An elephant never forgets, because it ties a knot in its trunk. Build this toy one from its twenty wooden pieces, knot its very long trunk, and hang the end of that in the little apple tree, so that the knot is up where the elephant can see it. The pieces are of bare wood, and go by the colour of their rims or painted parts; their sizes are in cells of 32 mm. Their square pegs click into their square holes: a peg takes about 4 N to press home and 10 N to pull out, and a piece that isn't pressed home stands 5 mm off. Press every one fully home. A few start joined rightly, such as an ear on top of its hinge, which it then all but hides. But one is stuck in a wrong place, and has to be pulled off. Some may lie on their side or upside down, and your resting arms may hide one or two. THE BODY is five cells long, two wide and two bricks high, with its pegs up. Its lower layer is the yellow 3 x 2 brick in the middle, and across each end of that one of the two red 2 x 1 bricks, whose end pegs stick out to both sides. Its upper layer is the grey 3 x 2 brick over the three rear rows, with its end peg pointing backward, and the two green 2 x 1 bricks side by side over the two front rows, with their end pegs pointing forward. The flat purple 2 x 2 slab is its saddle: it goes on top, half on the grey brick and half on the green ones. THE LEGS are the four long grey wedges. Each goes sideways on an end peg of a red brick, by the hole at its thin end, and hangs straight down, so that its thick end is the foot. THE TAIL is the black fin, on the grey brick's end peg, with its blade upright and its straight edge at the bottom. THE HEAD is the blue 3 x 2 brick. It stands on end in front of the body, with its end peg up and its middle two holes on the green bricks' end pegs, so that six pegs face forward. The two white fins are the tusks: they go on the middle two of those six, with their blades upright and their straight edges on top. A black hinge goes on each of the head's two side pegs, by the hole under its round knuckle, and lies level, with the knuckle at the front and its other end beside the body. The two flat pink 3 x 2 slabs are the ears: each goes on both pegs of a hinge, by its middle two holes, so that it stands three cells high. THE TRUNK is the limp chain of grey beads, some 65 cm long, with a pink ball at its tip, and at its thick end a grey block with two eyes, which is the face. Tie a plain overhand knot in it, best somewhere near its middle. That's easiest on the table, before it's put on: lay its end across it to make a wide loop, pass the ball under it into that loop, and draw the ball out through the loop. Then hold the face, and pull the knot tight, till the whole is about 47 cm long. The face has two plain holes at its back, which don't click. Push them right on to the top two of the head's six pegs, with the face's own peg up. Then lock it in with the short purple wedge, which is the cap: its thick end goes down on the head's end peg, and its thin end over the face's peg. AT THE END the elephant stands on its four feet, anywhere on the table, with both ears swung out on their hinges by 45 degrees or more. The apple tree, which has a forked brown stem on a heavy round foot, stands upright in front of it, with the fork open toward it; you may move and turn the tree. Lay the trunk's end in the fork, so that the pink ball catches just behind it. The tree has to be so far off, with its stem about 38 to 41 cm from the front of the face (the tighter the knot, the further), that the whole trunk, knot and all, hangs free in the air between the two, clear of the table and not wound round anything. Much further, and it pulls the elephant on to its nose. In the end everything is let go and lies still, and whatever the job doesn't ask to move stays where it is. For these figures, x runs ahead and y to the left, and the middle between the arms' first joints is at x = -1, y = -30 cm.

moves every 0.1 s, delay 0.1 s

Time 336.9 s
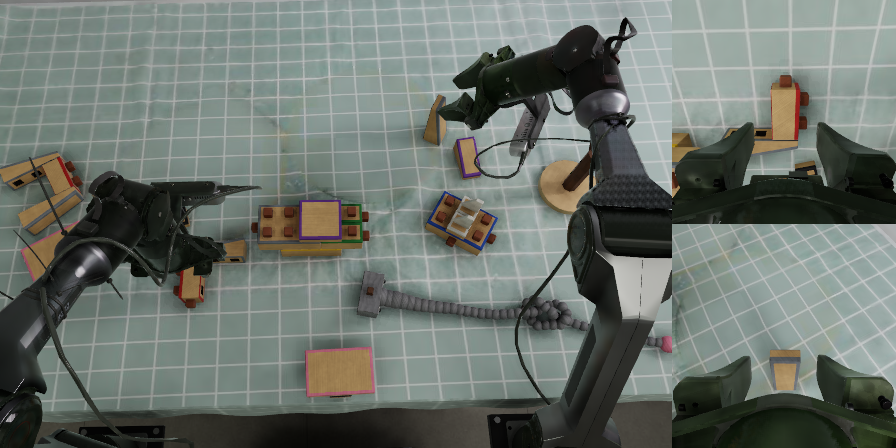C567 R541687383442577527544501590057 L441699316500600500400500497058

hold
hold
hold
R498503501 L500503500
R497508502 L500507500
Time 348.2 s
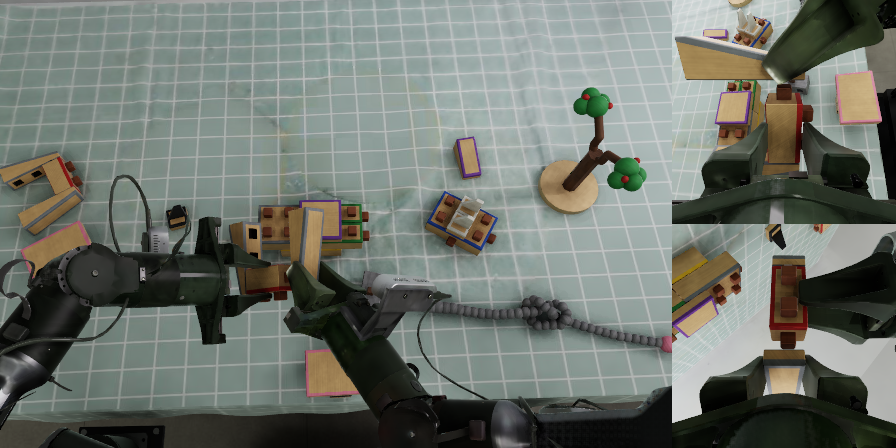C567 R487662306448526581432430478031 L475671305567571522508523403031

R499498501
R499498501
R499498501
R499498500
R499498500
R499498500
R499498501
R499498501
R499498500
R499498500
R499498500
R499498501
R499498501
R499498501
R499498500
R499498500
R499498500
R499498501
R499498501
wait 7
R499500500
R498500501499500501490
hold
hold
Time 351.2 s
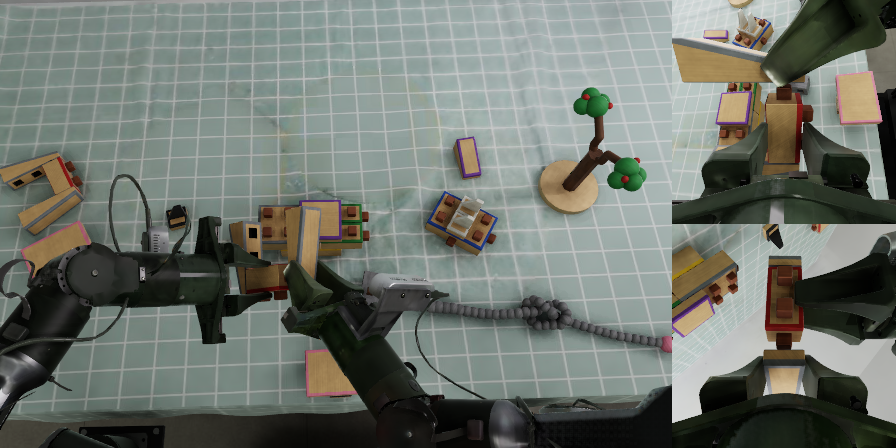C567 R486662306447525581432430478031 L475671305567571522508523403031

R499502499
R498502499
R496504500
R495505500
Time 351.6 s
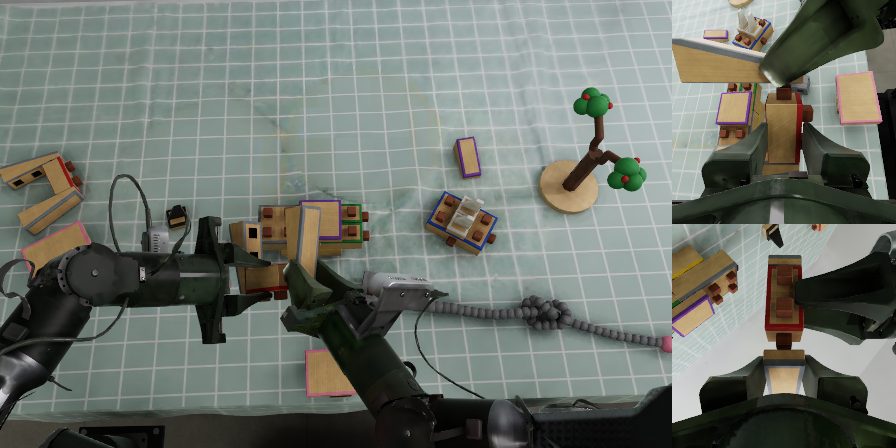C567 R486662306447525581432430478031 L475671305567571522508523403031

R495506499499499500490
R495506498498498500490
R497504498
R498504498
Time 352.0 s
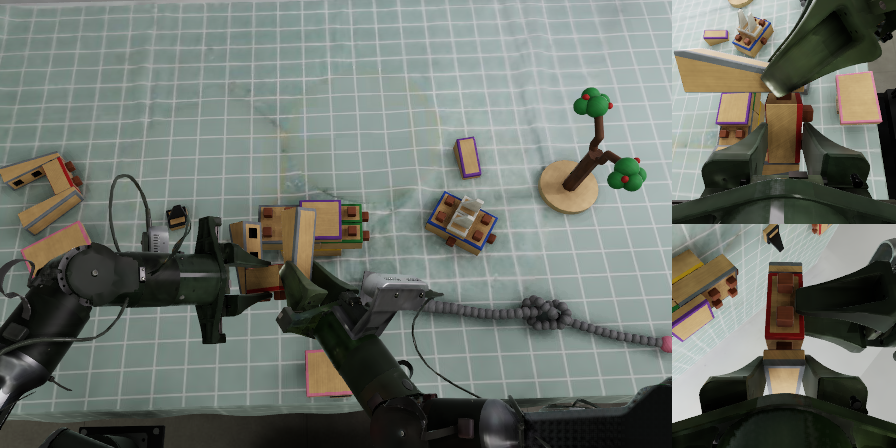C567 R485663306447525581432430477031 L475671305567571522508523403031

R498503498
R498503498
R499503498
R499503498
R499503498
R499503498
R499503498
R499503498
R499502498
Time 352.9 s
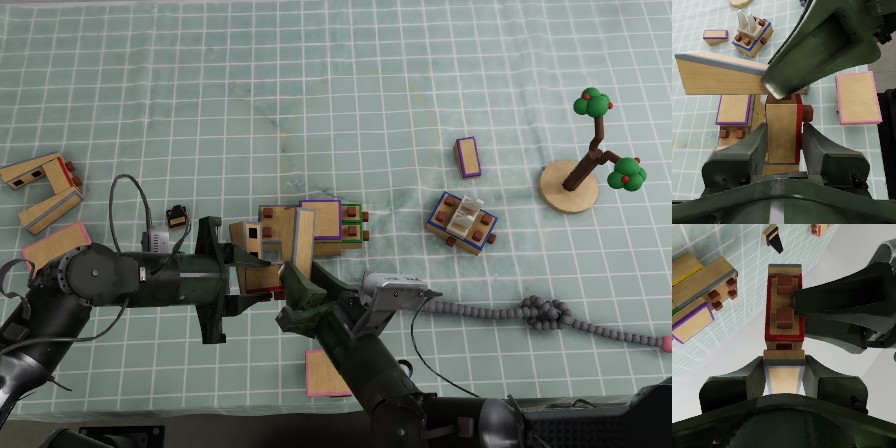C567 R485663306447526581432430478031 L475671305567571522508523403031

R499502498
R499502498
R499502498
R500502499
R500502499
R500502499
R500502499
R500502499
R500502499
R500502499
R500502499
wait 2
R497506498499499499490 L502498500
R494511497498498499490 L505495499499500498490
R491516495497497498490 L509490498499500496490
R489520492496495496490 L512485498500500494490
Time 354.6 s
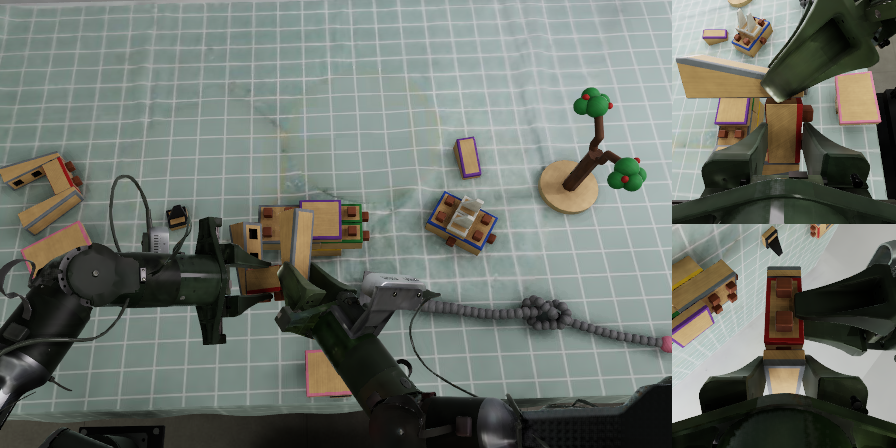C567 R484664306446526580433429478031 L475671304567571522508522403031

R489523490495494495490 L515480497500500492490
R489525488494493495490 L516476497500500491490
R487527486493492494490 L518474497500501489490
R488527486493493494490 L518474496500501489490
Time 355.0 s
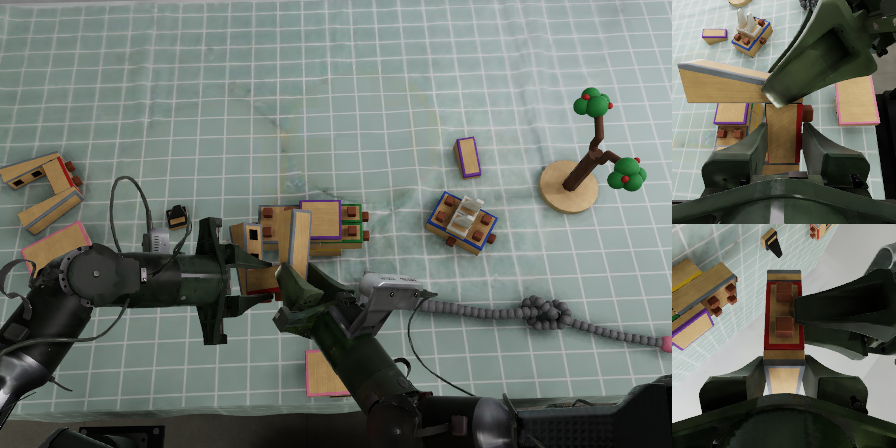C567 R484665307446526580433429478031 L475671304567571522509522403031

R487528484492492494490 L519471496501501489490
R486529482492491494490 L521469495500501488490
R485531481491491493490 L522467495500501486490
R485532481491490493490 L523466495500501486490
R484534479490490493490 L524464494501501485490
R484536478490489492490 L525462494500501485490
R484535478490489492490 L524462494500501485490
R484535478490489492490 L524462494500501485490
R484535478490489492490 L524462494500501485490
R484535478490489492490 L524462494500501485490
R484535478490489492490 L524462494500501485490
R484535478490489492490 L524462494500501485490
R484535478490489492490 L524462494500501485490
R484535478490489492490 L524462494500501485490
R488526484493492494490 L519473495500501489490
R491519488495494496490 L514481497500500493490
R491517490495495496490 L513483497499500494490
R494513493497496497490 L510488497499500496490
R496509495498497498490 L507493498499500497490
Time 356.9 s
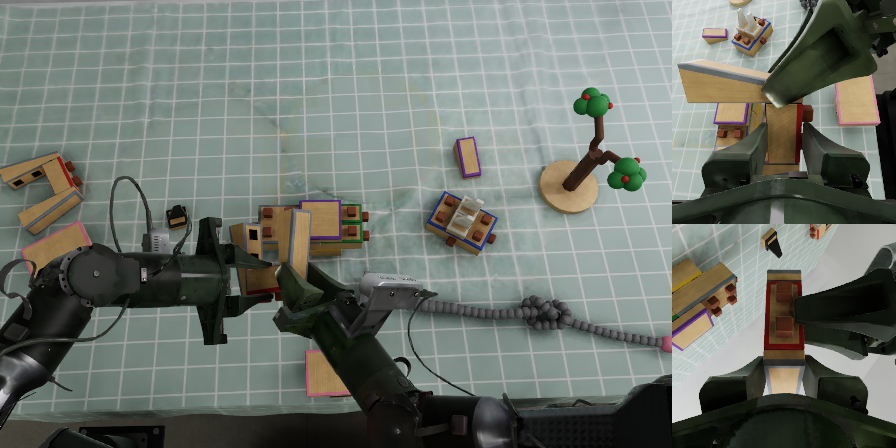C567 R484665307446526580433429478031 L475671304567571522509522403031

R497508497499498498490 L505496499499500498490
R498505498500499498490 L504498499499500499490
R499503499501500498490 L502500499499500500490
R500501501501501499490 L501502499499500501490
R500500501 L500504499499500502490
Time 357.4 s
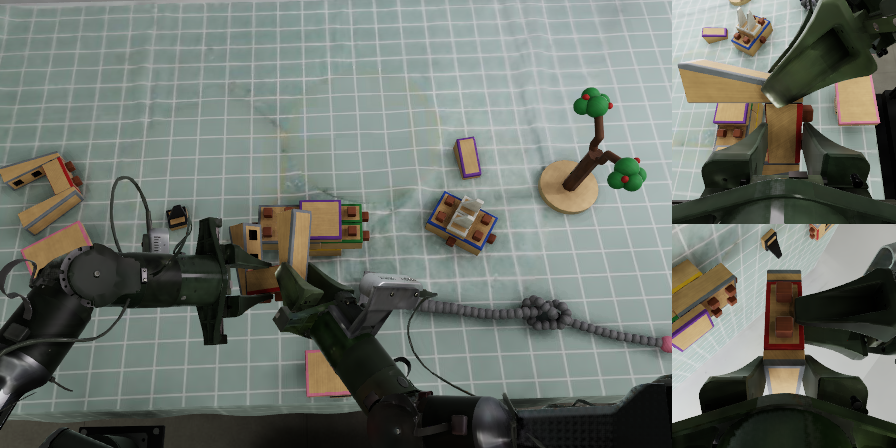C567 R484665307446526580434429478031 L475671304567571522509521403031

R502497502502501500490 L498505500499500503490
R503494503503502500490 L497507500499500503490
R503495503503502500490 L497507500499501503490
R503495503503502500490 L498506500
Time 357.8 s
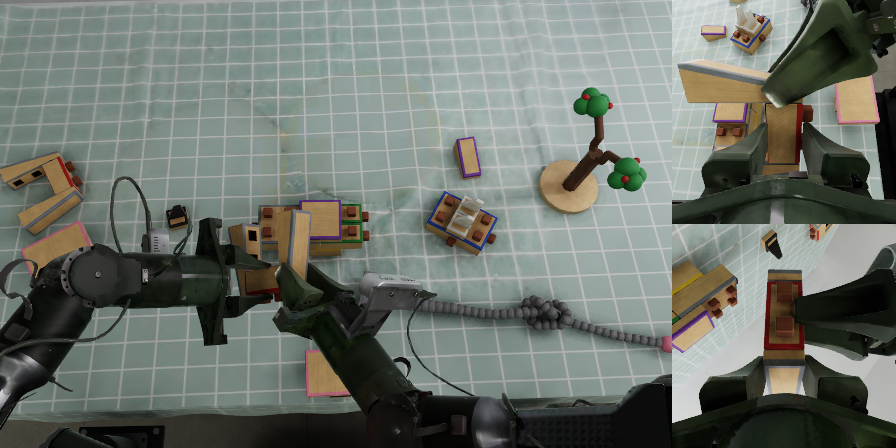C567 R483665307446526580433429478031 L475671304566572522509521403031

R503495503503502500490 L498506500
R503495503503502500490 L498506500
R503495503503502500490 L497506500
R503495503502502500490 L497507500
R503496503 L498507499
R503496503 L498507499
R502496503 L498507499
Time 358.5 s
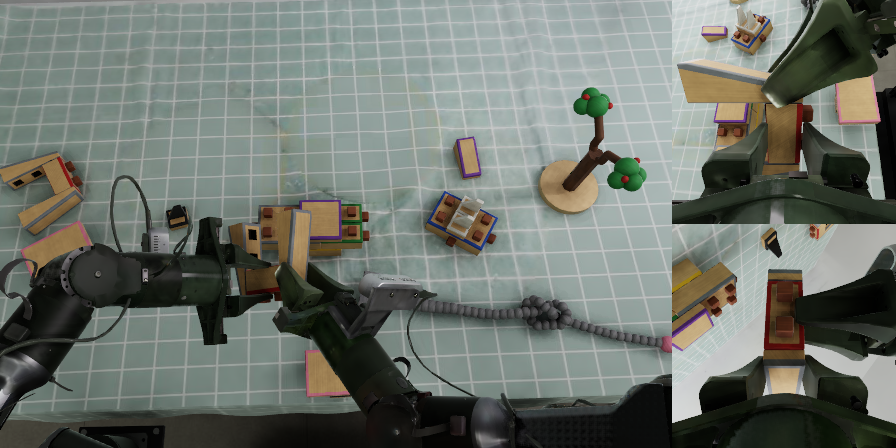C567 R483665307446526580433429478031 L475671304566572522508522403031

R502496503 L498507499
R502496502 L498507499
R502496502 L498507499
R502496503 L498507499
R503496503 L498506500
R503496503 L498506500
R502495502 L498505499
R502495502 L498505499
R502495502 L498505499
R502495503 L498505499
R502495503 L498505499
R502495503 L498504499
R502494502 L499504499
R502494502 L499503499
R502494502 L499503499
R502494503 L499503499
R502496502 L500503499
R501498501501500500490 L500502499
R500499500
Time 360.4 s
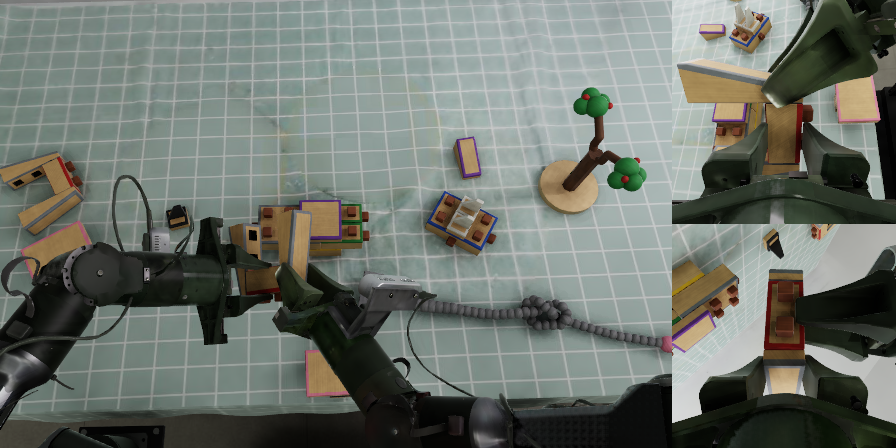C567 R484666307446526580433429479031 L475672304566572521508521403031

R500499500 L501501500
L501500500499500501515
R500498500 L501500500500500501515
R500496500 L501499500500500500513
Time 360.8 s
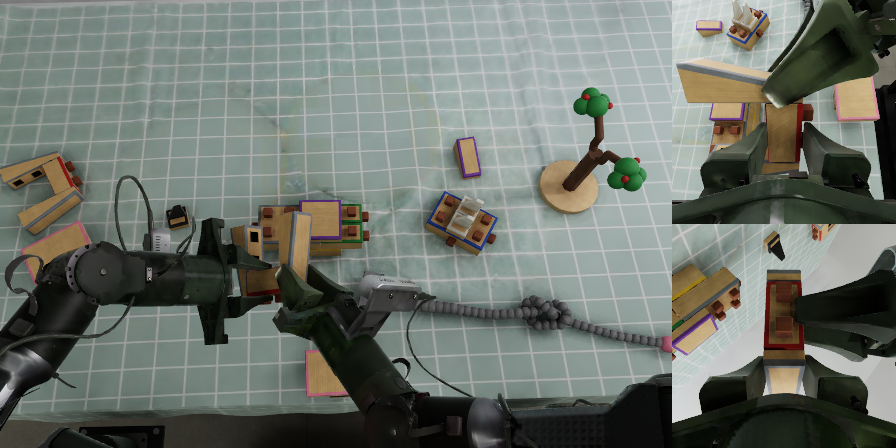C567 R483666306446526580433429479031 L474674305563575520507520402044

R500497500 L503495499
R501497501 L504494499
R501498501 L504494499
R501498501 L504494499
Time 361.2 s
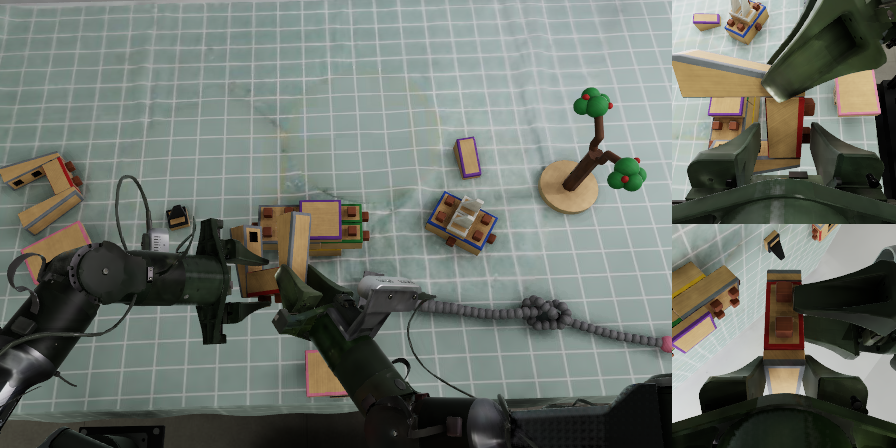C567 R483666306446526580433429478031 L474674305563575520507520402045

R501497501 L504493499
R501497501 L503493499
R501498501 L501487497
R501497501 L499481496
R501497501 L491476497500499500500
R501497501 L484475498500498502500
R501497501 L485481499
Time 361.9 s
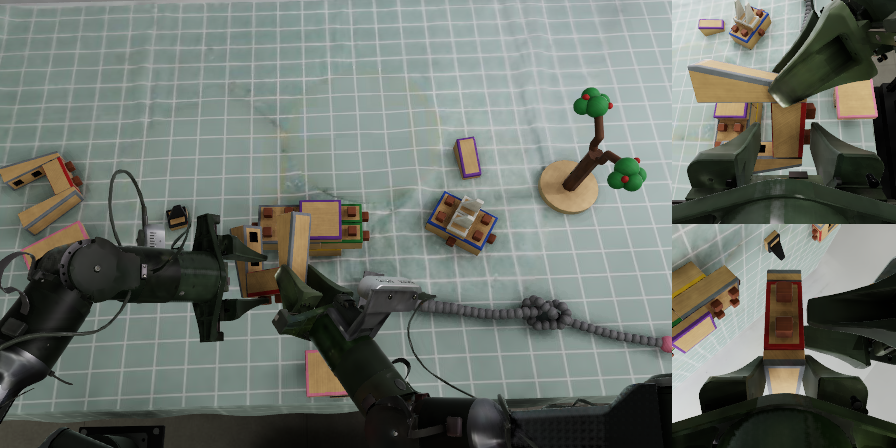C567 R483666306446526580433429478031 L473669305563575521508520402045

R501498501 L485491502500497503500
R500498501 L486497505500497503500
R500498501 L486499507500497503500
R500498501 L487499506500497503500
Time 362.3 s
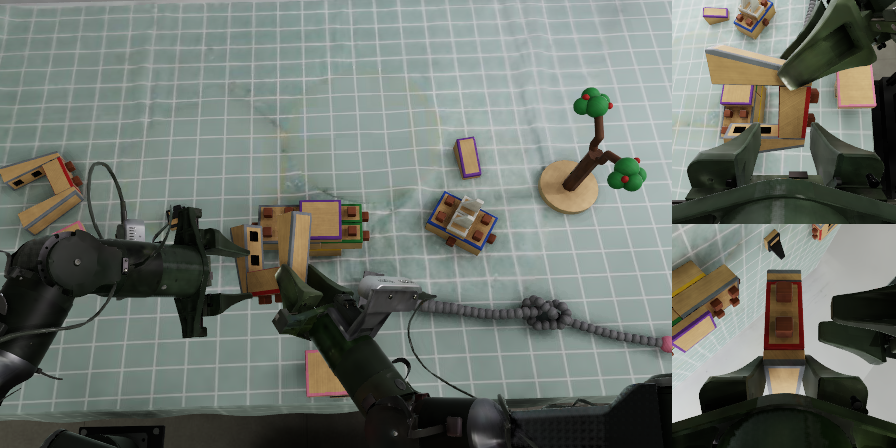C567 R483666306446526580433429478031 L468667306559577522511520403045

L489500505499498503500
L491501504499498503500
L492501504499498502500
L492501504499498502500
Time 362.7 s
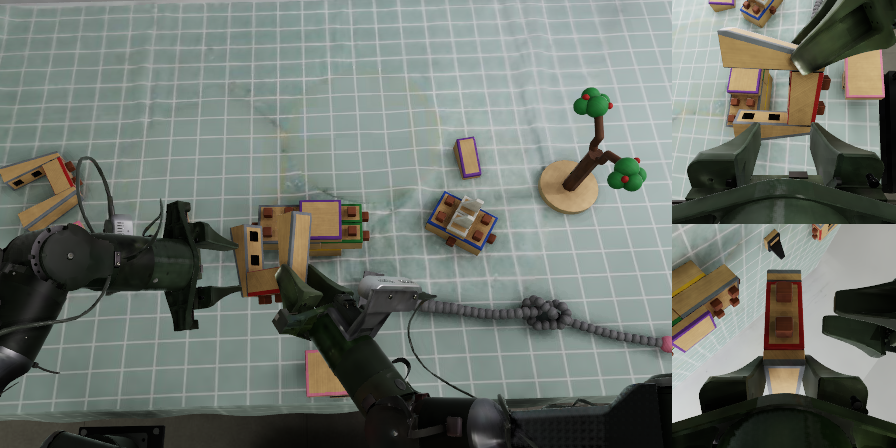C567 R483666306446526580433429478031 L465668308556580523513519403045

L492500505499498502500
L494500503
L497499501
L498498500
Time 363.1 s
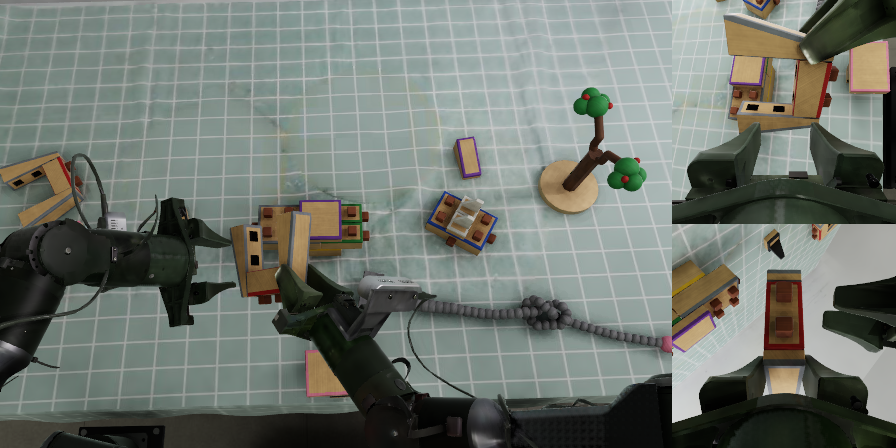C567 R483666306446526580433429478031 L463669309554581524514519403045

L499498499
L499498499
L499498500
L499498500
L499498499
L499498499
L487504506499497504500
L474509513497494507500
L466513517496492509500
R496498500500499500490 L462514516496492510500
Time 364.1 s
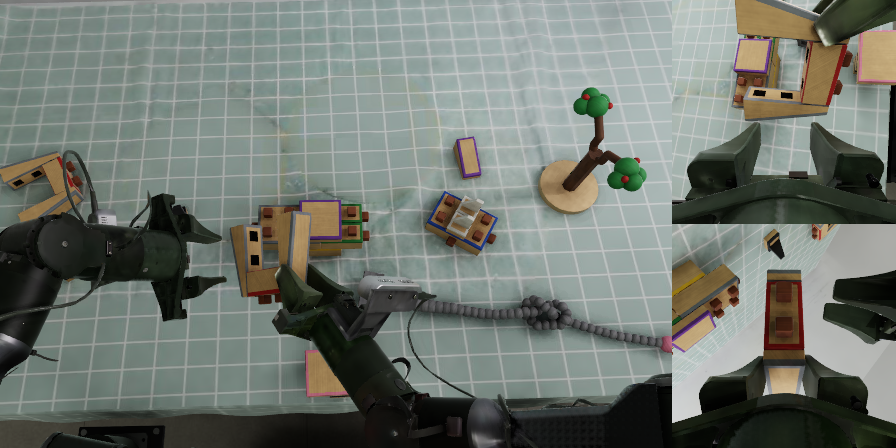C567 R483666306446526580433429478031 L458671312549583525517518403045

R493497500500497499490 L460513514495492510500
R491497499501496498490 L460513513495492510500
R484498499503492495490 L460512512495492510500
R479497499504489493490 L459512511495491510500
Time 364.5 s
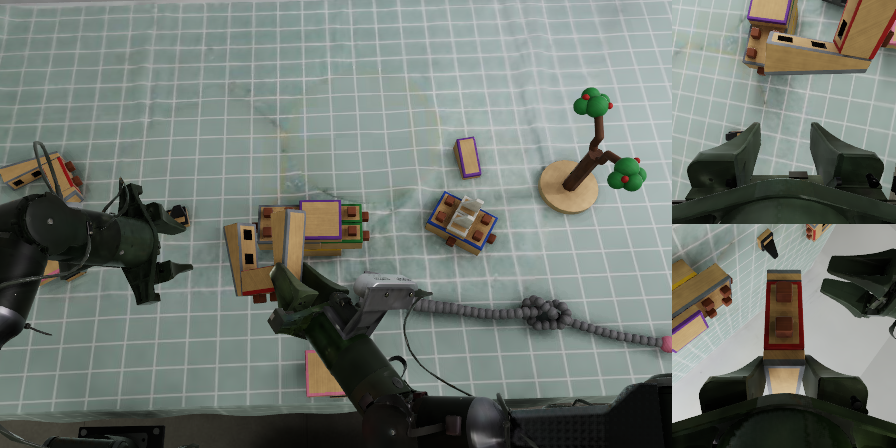C567 R481664306444524579434430474031 L443676317536590524526515405045

R475498499505488491490 L459512510494491510500
R474498499506487490490 L459513511494492509500
R474499499506487489490 L459513511494492508500
R475499499506487489490 L460513511494493508500
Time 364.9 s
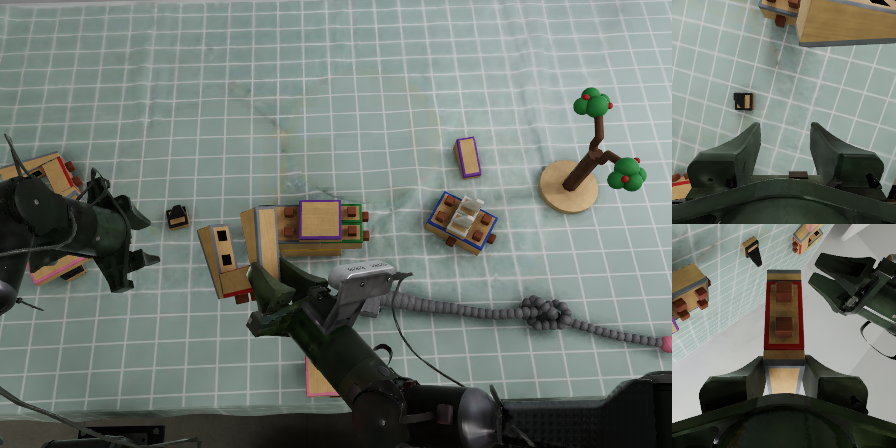C567 R474662306437523574433436463031 L431681320525594521533512406045

R476499499507487489490 L460513510494493508500
R478500499507487489490 L459513510493493508500
R479500499508488489490 L459513509493493507500
R480500499508488489490 L458513507493493507500
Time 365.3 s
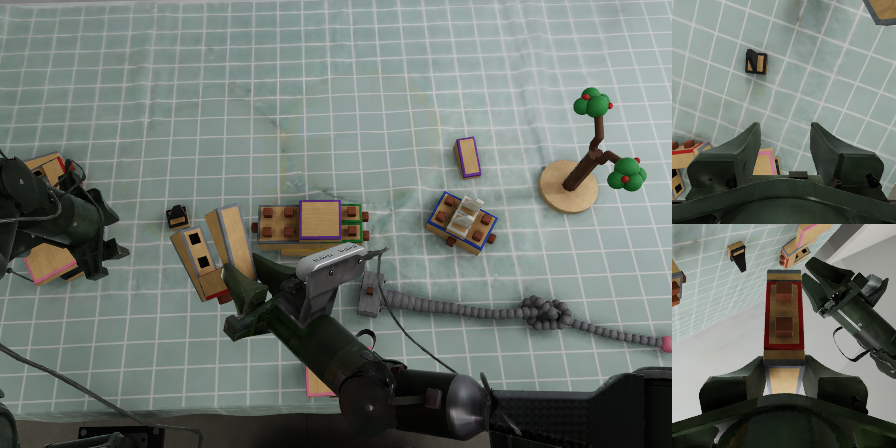C567 R467660306429524567433446449031 L418686324516598516539509408045

R480500500508488489490 L458514504493493507500
R482501500508489489490 L458514503493493507500
R483502501508489489490 L458514501493493507500
R483502501509488488490 L457514500493493507500
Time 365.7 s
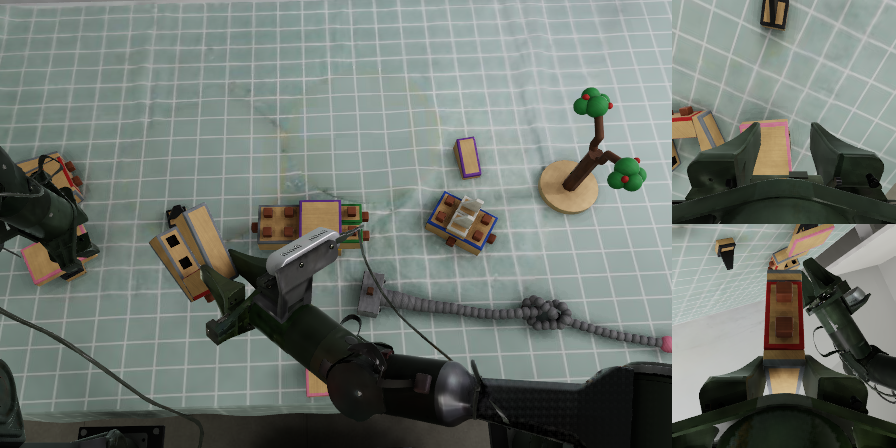C567 R460658306423525559436460434031 L403692326506600508546504412045

R485503501508489489490 L462512499494494506500
R485503502510488488490 L468509499495495505500
R485503503511487486490 L474506498496496504500
R486504505512486484490 L483503499498497502500
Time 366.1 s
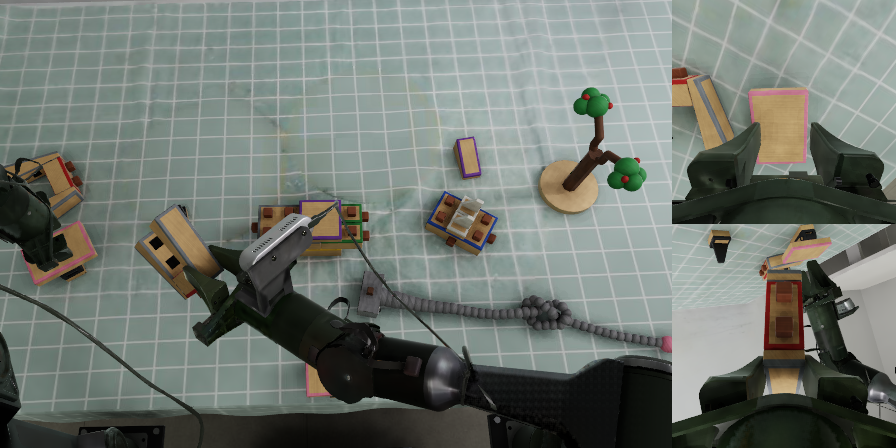C567 R455658306420527553441473424031 L393696326501600502551501414045

R487505505513486484490 L491500499
R489506507513487483490 L496498499
R491508508514487483490 L497497499
R494508509514487483490 L498497499
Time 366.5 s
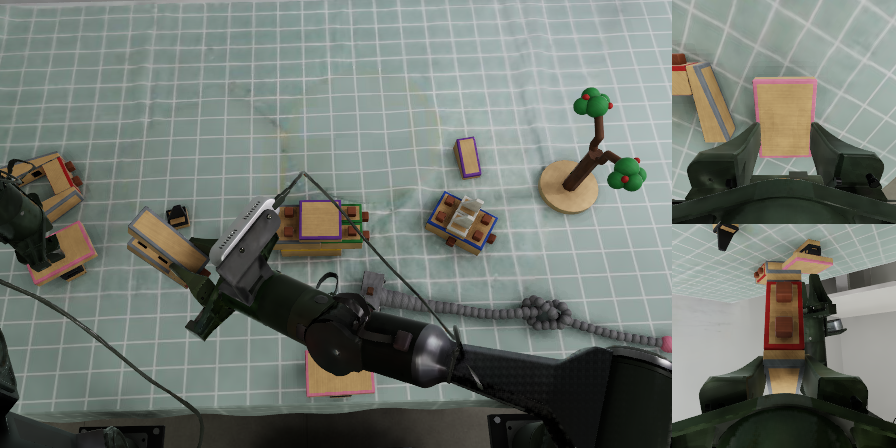C567 R451658308417533545451495413031 L391697326500600500552500415045

R496509510513488483490 L498497499
R499510511513488482490 L498498499
R500511513513489482490 L498498499
R503512514513489482490 L498497499
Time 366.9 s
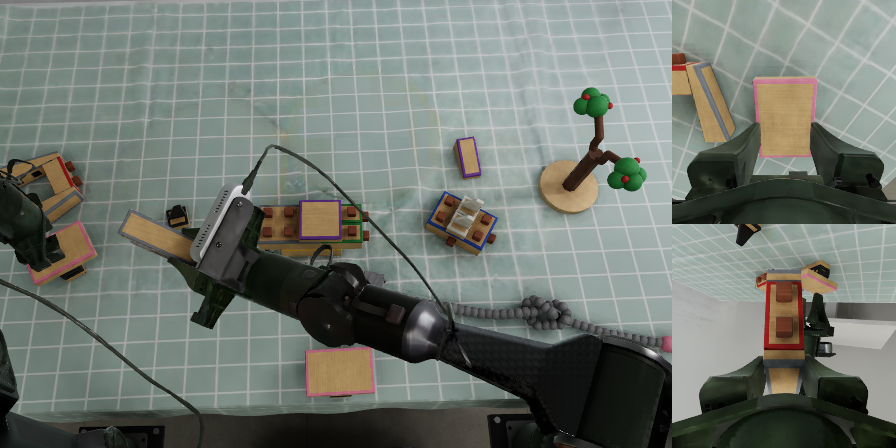C567 R449660311417540540464517408031 L391697326500600500552500415045

R505512516512490482490 L498497499
R507513517512490481490 L498497499
R509513518512490481490 L498497499
R512513520512491480490 L498498499
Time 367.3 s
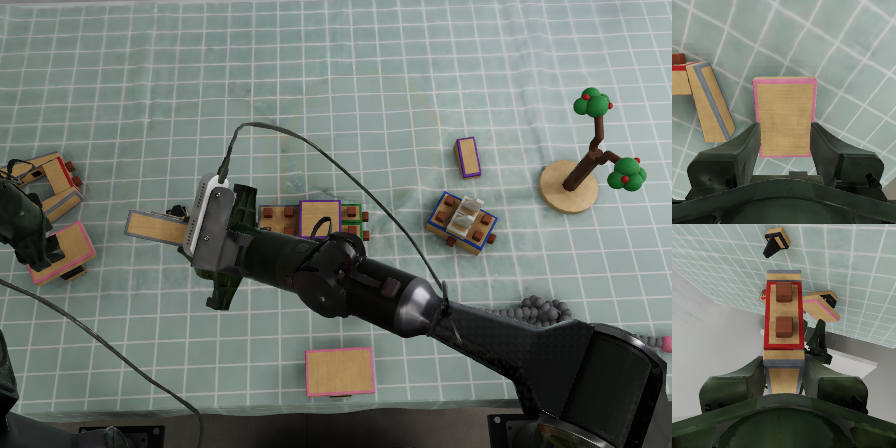C567 R451664317422551537483540410031 L390697326500600500552500415045

R514513521511491480490 L498498499
R517513522511492480490 L499498499
R519514523511492480490 L499498499
R521514524510492479490 L499498499
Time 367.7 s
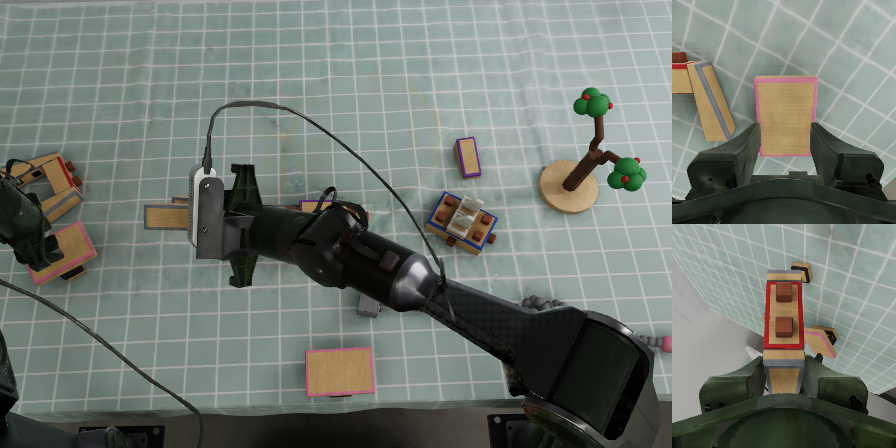C567 R455666324429559538499553415031 L390697326500600500552500415045

R523514525509492479490 L499498499
R527513525509493478490 L499498499
R529512526508494478490 L499498499
R532511526508494478490
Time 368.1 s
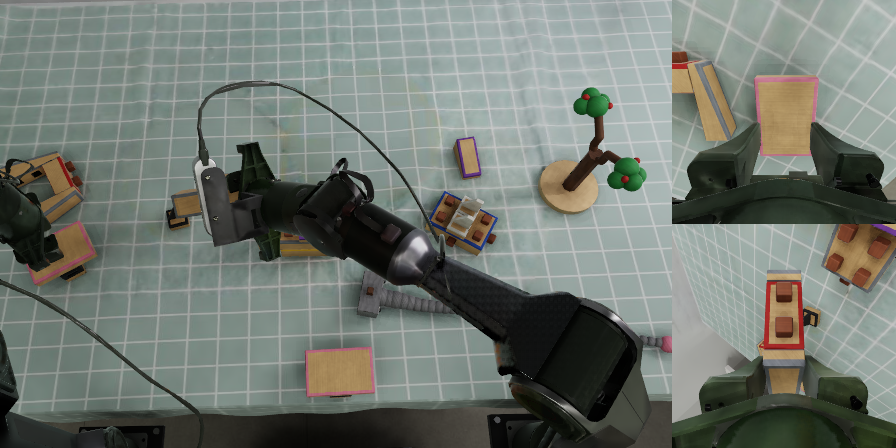C567 R462670333440569541519562424031 L390697326500600500552500415045

R534511527507495478490
R536510527506495477490
R538509527505496477490
R528507517503497484490
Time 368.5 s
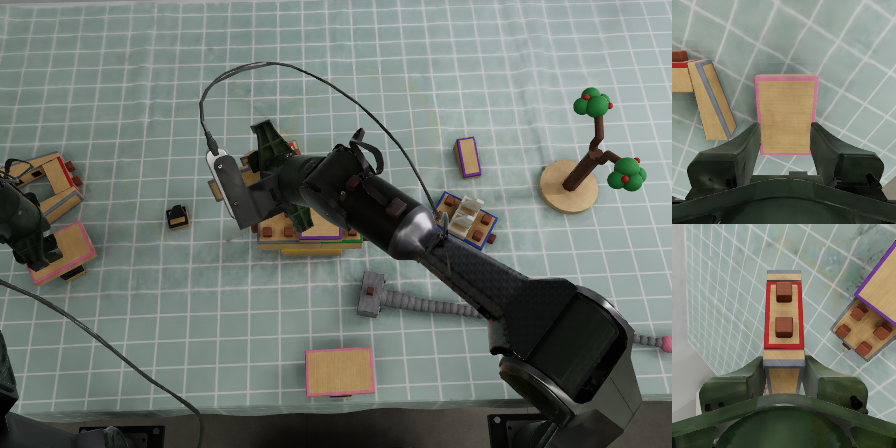C567 R473672344457578546541562433031 L390697325500600500552500415045

R529507516502498484490
R532506518502498482490
R528505515501498485490
R533505516501499484490
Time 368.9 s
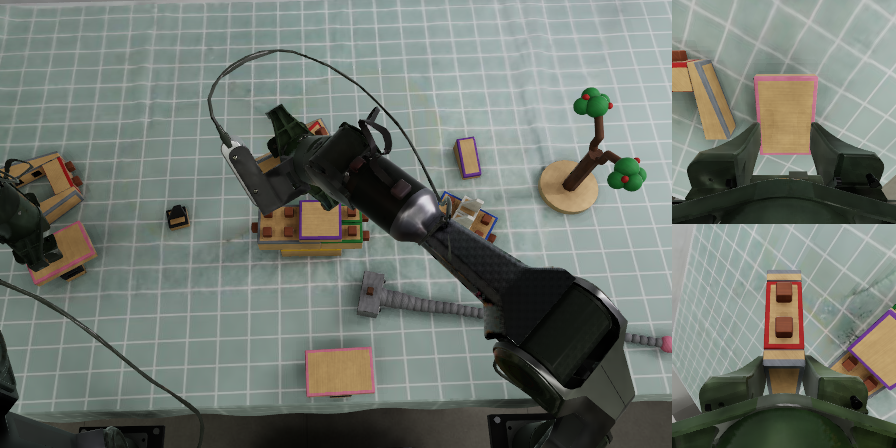C567 R482673350469581549553558438031 L390697325500600500552500415045

R536504517501499482490
R532504515501499484490
R536503515500500483490
R539502515500500482490
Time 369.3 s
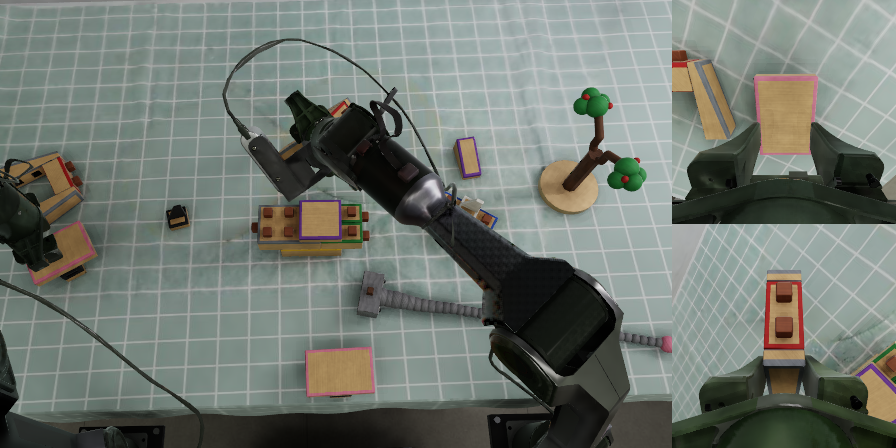C567 R490673356480583552562552441031 L390697325500600500552500415045

R536502513499501484490
R539502513498501483490
R541503513498502482490
R538503510498502483490
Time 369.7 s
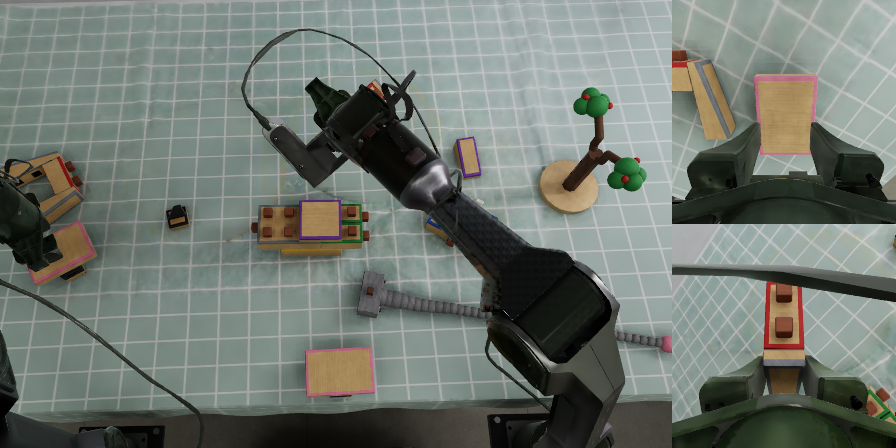C567 R502672362497584554571540442031 L390697325500600500552500415045

R539510510497502483490
R540517510497503482490
R538520510497503483490
R538525508496503483490
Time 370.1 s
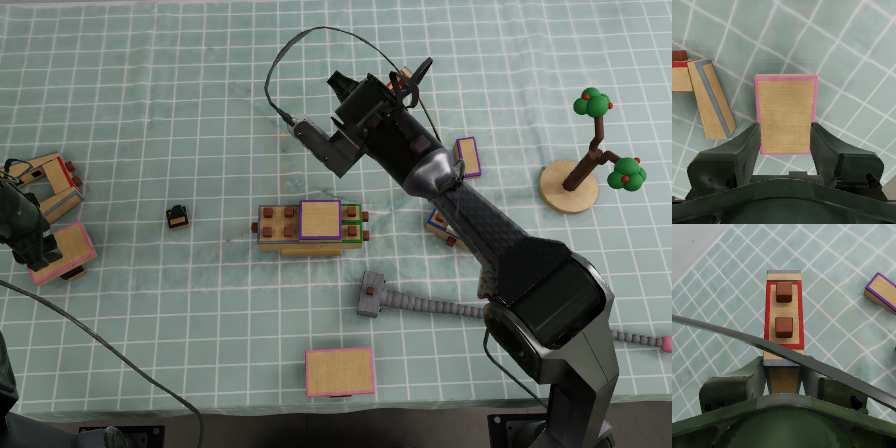C567 R513674368512582555576528441031 L390697325500600500552500415045

R539531506495502482490
R540534505495502482490
R539535505495502482490
R535533504496501484490
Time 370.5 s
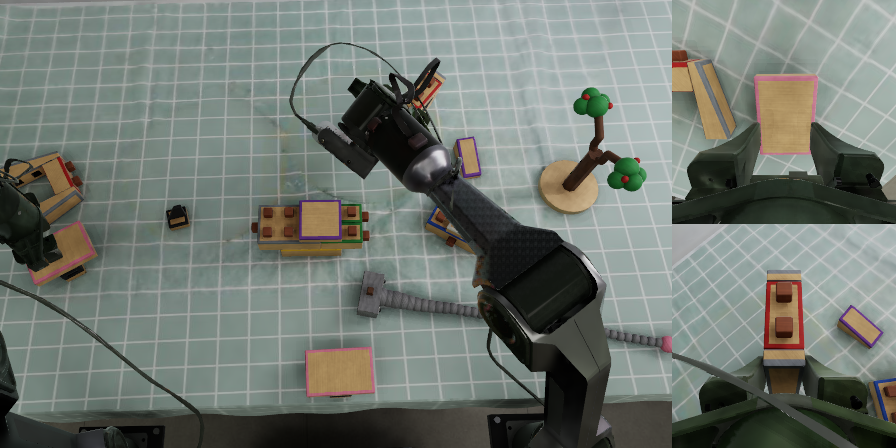C567 R524682371528580554579513440031 L390697325500600500552500415045

R530529503497501486490
R521520500497501491490
R515519499498502494490
R511520498498502496490
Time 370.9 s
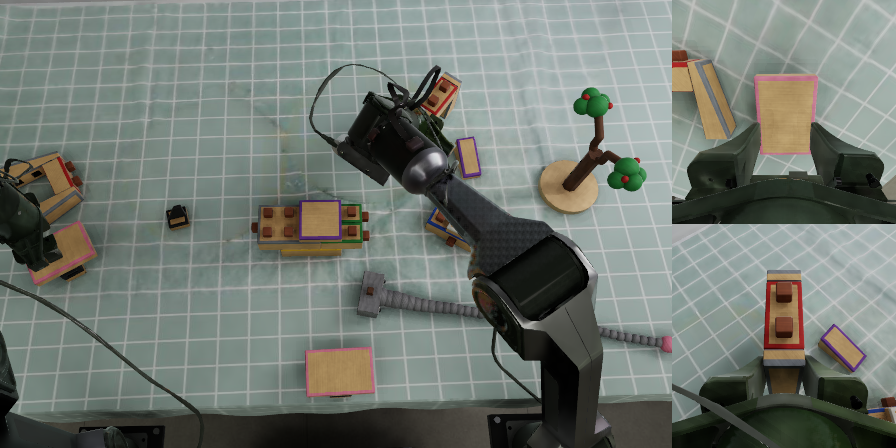C567 R530688373536576554581504441031 L390697325500600500552500415045

R511521497497502496490
R511521496497502496490
R510515496497502497490
R509513496498502498490
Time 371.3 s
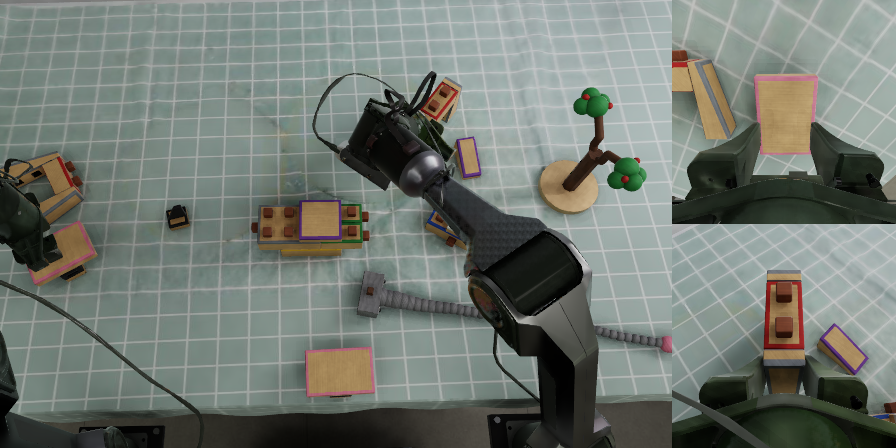C567 R531693373537576554581502441031 L390697325500600500552500415045

R508513495498502498490
R507515495497502498490
R507515495497502498490
R507514495497503498490
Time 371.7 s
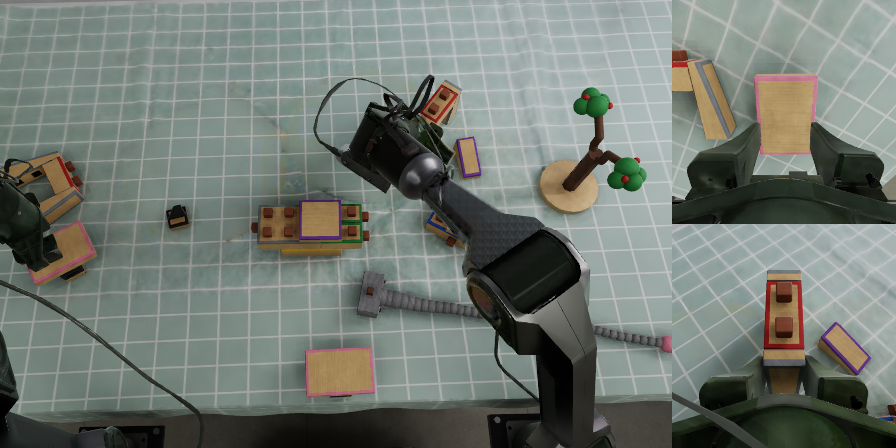C567 R531695374537576554581502442031 L390697325500600500552500415045

R508512494497503498490
R508510494498503498490
R507508494498502498490
R507507495498502498490
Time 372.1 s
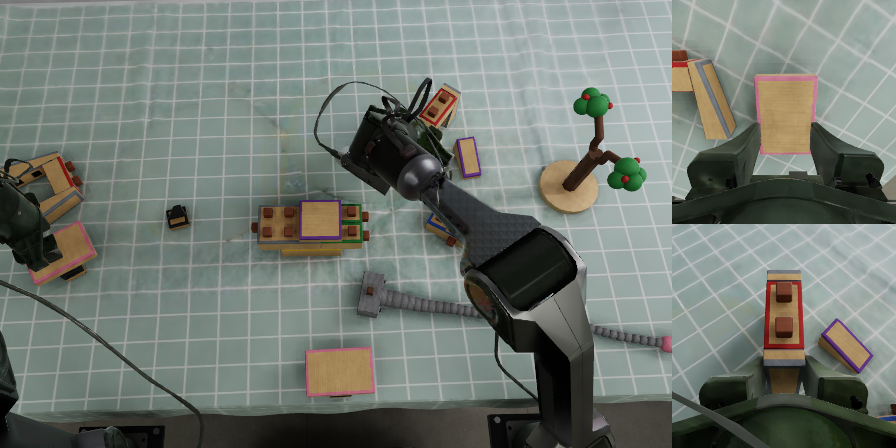C567 R531697374538576554581502441031 L390697325500600500552500415045

R507506495497502499490
R507506494497502499490
R507506494497502498490
R507506494497502498490
R507506494497502498490
R507506494497502498490
R507506494497502498490
R507506494497502498490
R506506495498502499490
R505504496
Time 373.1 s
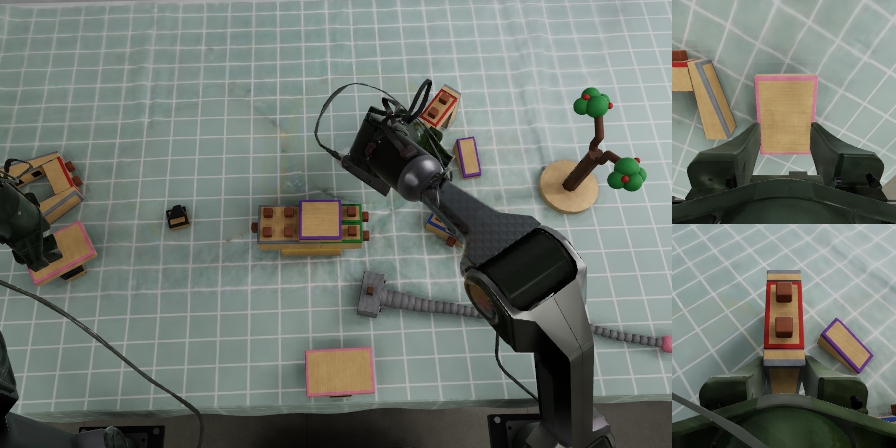C567 R531697373538576554581501441031 L390697325500600500552500415045

R503503497
R502501498
R502501498
R502501498
R502501498
R502501498
R502501498499501500516 L503501503499500502540
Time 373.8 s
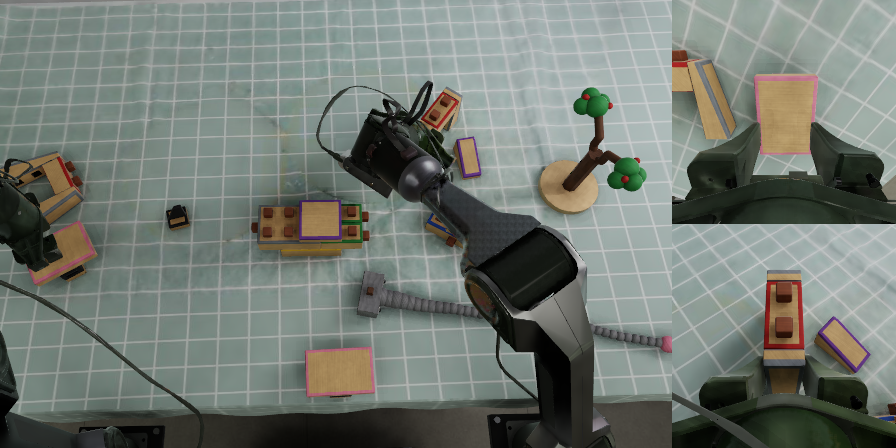C567 R532698373538576553581500441031 L390697325500600500552500415045

R502501498499501500516 L505501506499500504540
R502500498499501500513 L512501513498500509529
R501500498 L518502519497500512510
R500493496 L518503519497500511500
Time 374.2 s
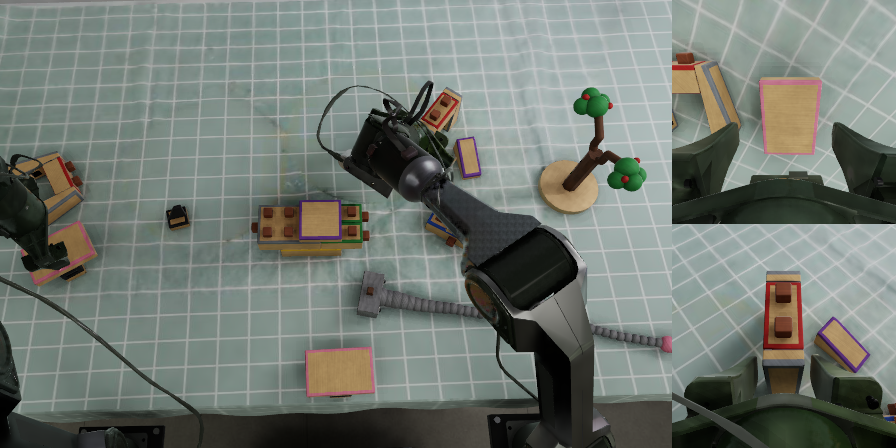C567 R532698373538576553581500441046 L392696329491600499552504415088

R498487494 L514505514498500508500
R495475490501502502500 L508505507498500505500
R491464488503502504500 L504505503
R489460483506504508500 L502505501
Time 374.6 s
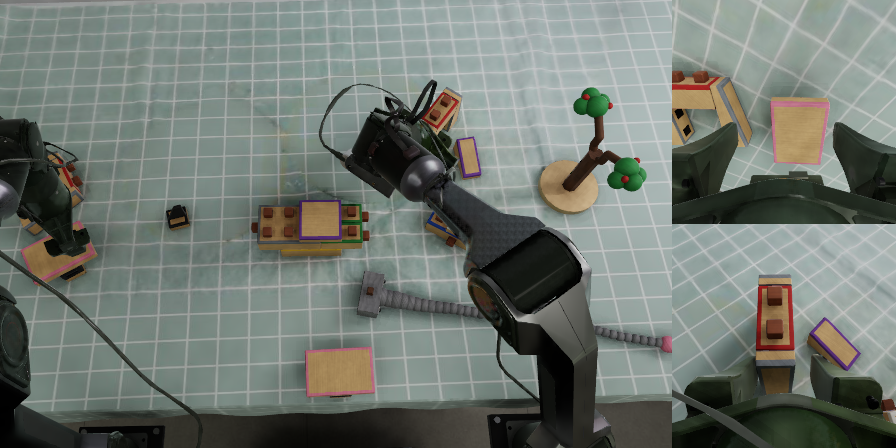C567 R533695371540576552579500439046 L395696332484599499551507415089

R489462480508505512500 L502505500
R491468476510507516500 L503505500
R493473473510508518500 L503504500
R493476472511508520500 L502502500
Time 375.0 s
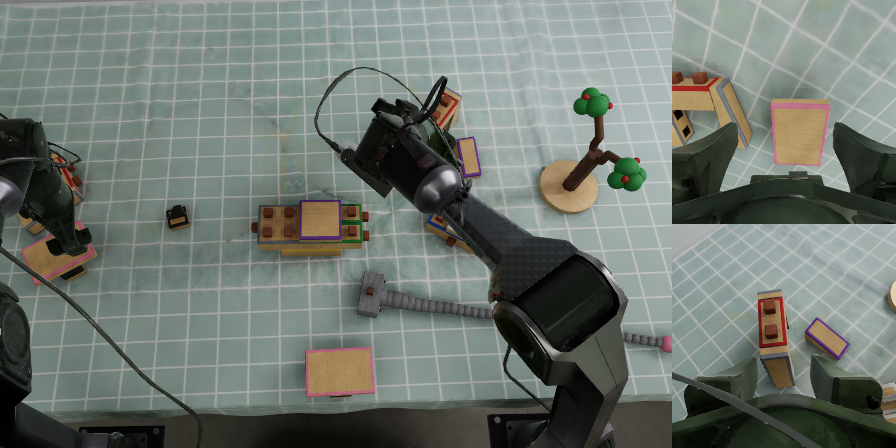C567 R532682364533575557573517434046 L396696333484599498551506414089

R492477473511508521500
R493479472510508522500
R493481472510508522500
R494483471509507522500
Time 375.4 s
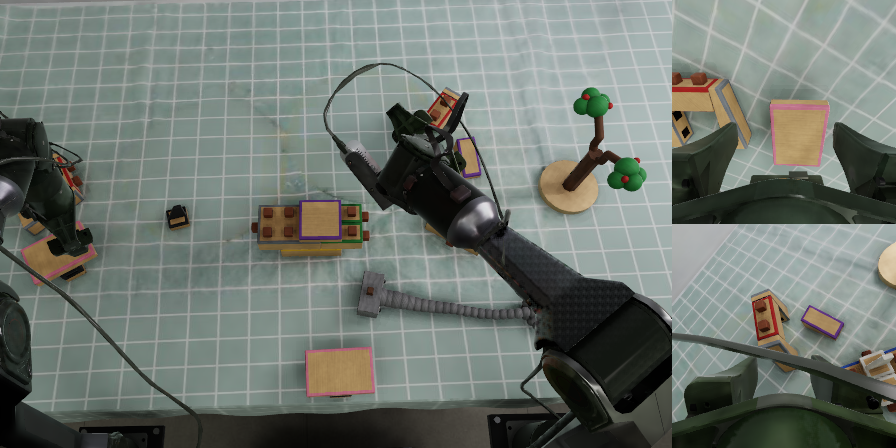C567 R531674355523575563560540431046 L396697333484599497551506414089

R494484471509507522500
R495486472508507522500
R496488474507506521500
R496491479505505517500
